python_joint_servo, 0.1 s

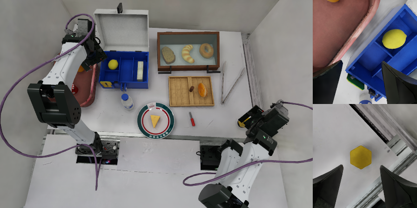R joints -39 31 24 -36 3 4, 149 -435 107, 51 -50 -70, -70 -72 0, 66. L joints -1 102 87 -50 -18 -38, 402 341 152, 38 33 -87, 67 -75 1, 66. Camera -26 25 839, 31 0 -95, 5 -100 2
right.servo_j([-0.673, 0.550, 0.415, -0.636, 0.060, 0.073])
right.gripper.move(0.066)
left.servo_j([-0.011, 1.784, 1.513, -0.876, -0.309, -0.657])
left.gripper.move(0.066)

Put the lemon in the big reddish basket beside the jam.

left.servo_j([-0.101, 1.896, 1.635, -0.926, -0.408, -0.835])
